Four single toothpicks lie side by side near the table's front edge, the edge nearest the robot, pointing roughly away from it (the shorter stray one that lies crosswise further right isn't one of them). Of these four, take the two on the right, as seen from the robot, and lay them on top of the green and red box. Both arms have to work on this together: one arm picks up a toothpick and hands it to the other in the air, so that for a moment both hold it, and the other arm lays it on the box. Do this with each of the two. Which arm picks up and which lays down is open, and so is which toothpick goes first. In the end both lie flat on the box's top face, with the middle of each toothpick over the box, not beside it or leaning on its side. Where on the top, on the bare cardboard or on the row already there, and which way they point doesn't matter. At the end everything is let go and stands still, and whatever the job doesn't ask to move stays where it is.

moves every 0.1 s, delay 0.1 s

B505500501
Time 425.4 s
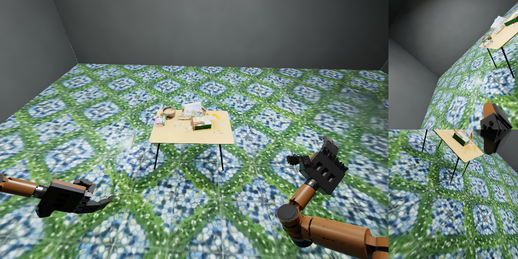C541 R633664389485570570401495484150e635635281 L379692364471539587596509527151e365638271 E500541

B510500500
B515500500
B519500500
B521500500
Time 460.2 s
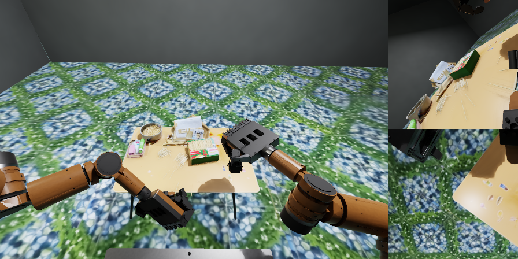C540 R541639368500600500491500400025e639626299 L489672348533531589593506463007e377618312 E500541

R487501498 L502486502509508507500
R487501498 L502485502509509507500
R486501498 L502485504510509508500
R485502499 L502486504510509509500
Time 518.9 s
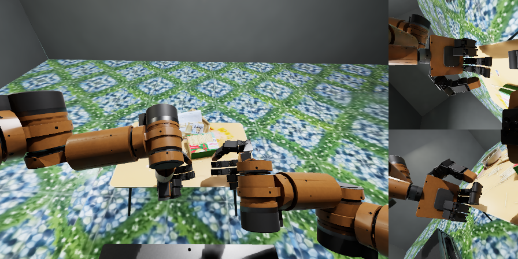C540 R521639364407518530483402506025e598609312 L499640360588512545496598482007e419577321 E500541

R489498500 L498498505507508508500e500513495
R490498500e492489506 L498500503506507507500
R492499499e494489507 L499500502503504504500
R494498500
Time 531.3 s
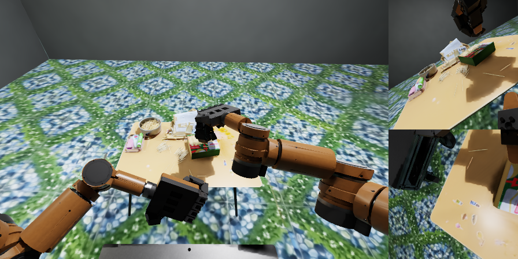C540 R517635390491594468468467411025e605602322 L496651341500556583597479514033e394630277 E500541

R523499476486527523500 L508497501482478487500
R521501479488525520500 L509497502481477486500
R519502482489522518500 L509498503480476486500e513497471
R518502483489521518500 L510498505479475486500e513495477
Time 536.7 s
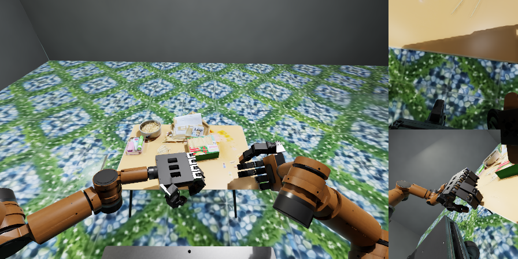C541 R547646366402513518488401504024e617630289 L497667345505599486562508578032e381630292 E500541

hold
L500500499
L500500497
L500500498
hold
L500495500
L500490500
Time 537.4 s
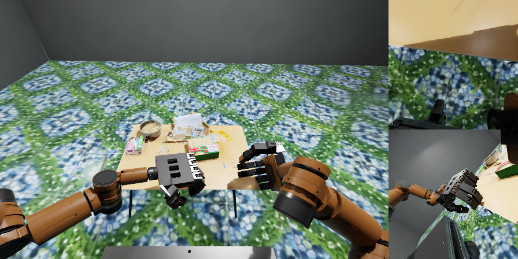C541 R547646366402513518488401504024e617630289 L497667345505599485562509578032e381630292 E500541

L500494500
hold
hold
hold
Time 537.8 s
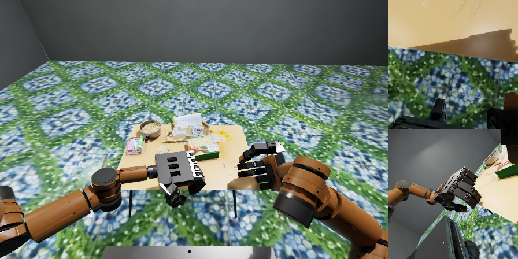C541 R547646366402513518488401504024e617630289 L497665345505599486562508578032e379630293 E500541

L500495500502502501493
L500491500504503501493
L500491500505503501500
L501492499506504502500
L503495498515510505500
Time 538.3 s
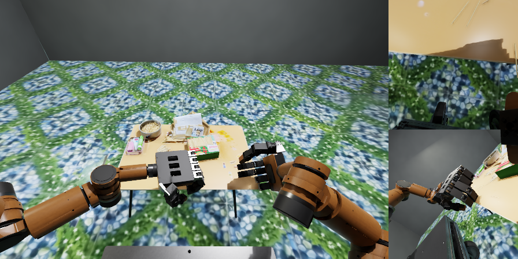C541 R547646366402513518488401504024e617630289 L497663344503599490564506576025e378629295 E500541

L506497497523516508500
L510497494525518509500
L513498493526518509500
L512499494527519509500
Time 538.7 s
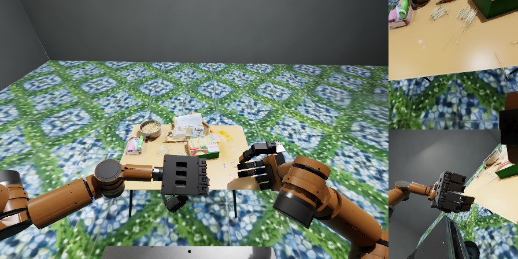C541 R547646366402513518488401504024e617630289 L500662342492596526581491557025e380625302 E500541

L510499494528520509500
L505501496527518509500e506493509
L502503498526517508500e504494507
L501508500524517508500
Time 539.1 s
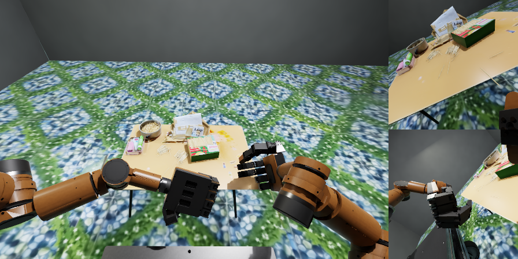C541 R547646366402513518488401504024e617630289 L503662341492579561594486530025e383621307 E500541

L499512501523516509500
L499512501523515508500
L499512501522515507500
L499511501514510505500
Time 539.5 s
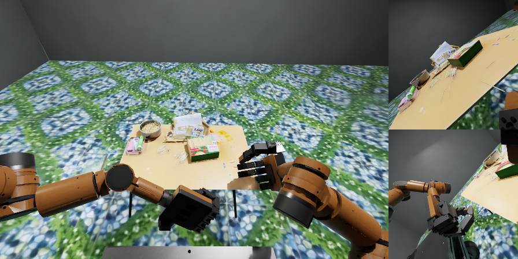C541 R547646366402513518488401504025e617630289 L503667341505547588600493498025e383619310 E500541

L499509501508506503500
L500507500506504502500
L500506500505503502500
L500503500502502501500
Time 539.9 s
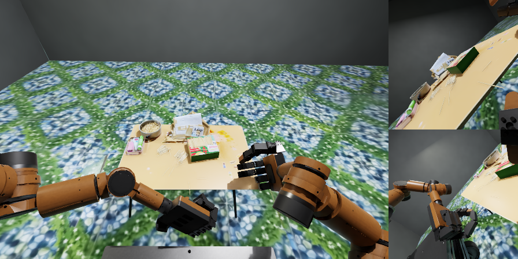C541 R547646366402513518488401504025e617630289 L503671341512535593599499488025e384618311 E500541

hold
hold
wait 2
L500499506
L499499511
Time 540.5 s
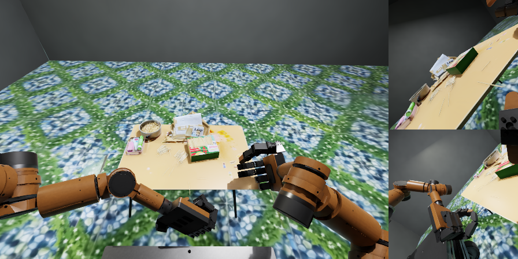C541 R547646366402513518488401504025e617630289 L503672342513534593599500487025e384618311 E500541

L498500513
L498500513
L499500510
L499499508
